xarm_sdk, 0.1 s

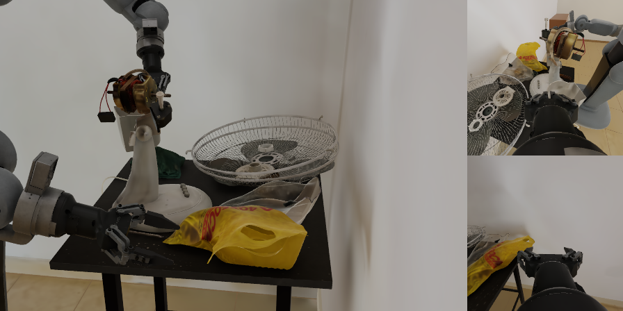R 536 -222 181, 95 13 -28, 14 -99 1, 102. L 341 346 211, 20 -65 -73, -96 -30 0, 9. Camera 724 -907 618, -13 92 -38, 99 14 0
right.set_servo_cartesian([536.4, -222.3, 181.2, 178.1, -73.6, 9.9])
right.set_gripper_position(850)
left.set_servo_cartesian([340.8, 345.9, 211.1, -179.7, -43.0, -73.0])
left.set_gripper_position(75)

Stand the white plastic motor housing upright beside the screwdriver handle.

left.set_servo_cartesian([313.6, 329.8, 208.0, -180.7, -45.9, -71.2])
left.set_gripper_position(0)
